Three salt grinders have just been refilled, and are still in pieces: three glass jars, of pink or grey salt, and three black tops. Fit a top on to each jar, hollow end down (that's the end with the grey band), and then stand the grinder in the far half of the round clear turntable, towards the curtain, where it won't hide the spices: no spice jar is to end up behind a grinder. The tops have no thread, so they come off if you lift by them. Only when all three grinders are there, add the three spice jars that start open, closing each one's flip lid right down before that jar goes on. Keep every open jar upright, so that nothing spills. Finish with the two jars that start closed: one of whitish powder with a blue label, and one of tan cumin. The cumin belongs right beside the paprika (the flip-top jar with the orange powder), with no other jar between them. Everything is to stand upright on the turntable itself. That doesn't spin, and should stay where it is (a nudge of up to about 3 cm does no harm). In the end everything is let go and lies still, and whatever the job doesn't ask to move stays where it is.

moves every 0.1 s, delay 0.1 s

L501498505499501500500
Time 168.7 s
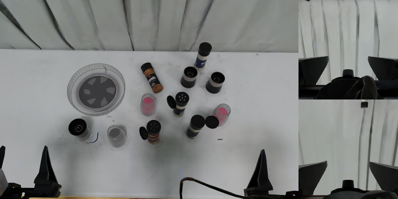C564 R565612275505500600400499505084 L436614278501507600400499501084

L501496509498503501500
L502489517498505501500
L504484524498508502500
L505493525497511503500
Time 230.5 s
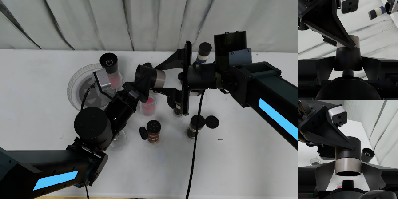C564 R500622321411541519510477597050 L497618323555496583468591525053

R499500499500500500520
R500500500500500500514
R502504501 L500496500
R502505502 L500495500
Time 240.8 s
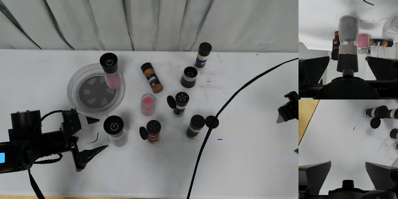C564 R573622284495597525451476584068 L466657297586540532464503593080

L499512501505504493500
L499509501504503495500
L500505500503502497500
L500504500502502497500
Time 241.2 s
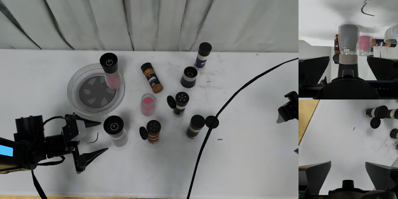C564 R573622284495597525451476584068 L465661297589533531467502594080

L500505500502501497500
L500507499501501497500
L500506500501502497500
L499506500501502496500
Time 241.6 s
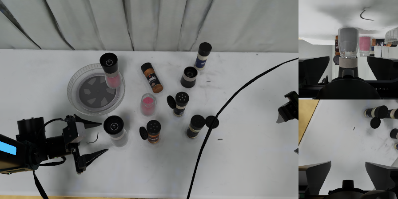C564 R573622284495597525451476584068 L465663297591529530469501595080

L499505499501501497500
L500503498
hold
hold
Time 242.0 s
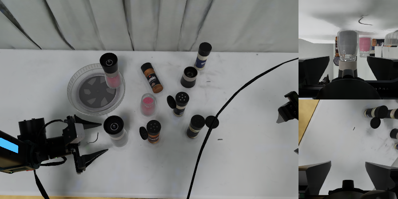C564 R573622284495597525451476584068 L465665297592527530469500595080

hold
L501500498
hold
hold
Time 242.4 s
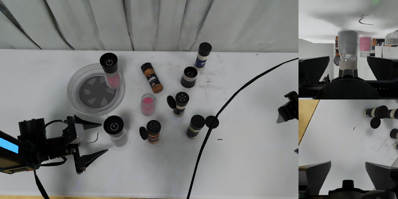C564 R573622284495597525451476584068 L465665297592527529469500595080

hold
L507502502
L514503504
L521505508
L524507511
L520507511
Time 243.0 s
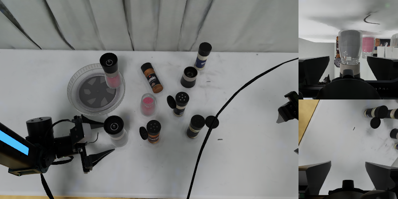C564 R573622284495597525451476584068 L472666298592526528471501596080

L514505510
L506502507500498501460
L501501505500498501460
L499501504500498501467
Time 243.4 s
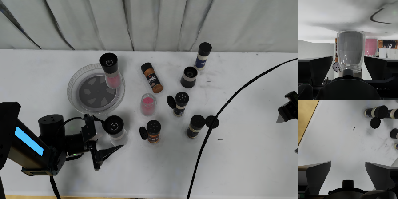C564 R573622284495597525451476584068 L476667300592526528471501596051

L499502502500499501483
L499502502500499501482
L499502502500499501482
L499497502
L499492501
L499481501
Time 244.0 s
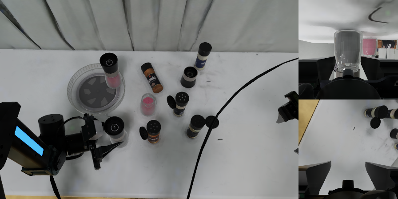C564 R573622284495597525451476584068 L476667300592527529469502595051

L500469501
L502468501503502498490
L502475500502502498490
L502485498501502498490
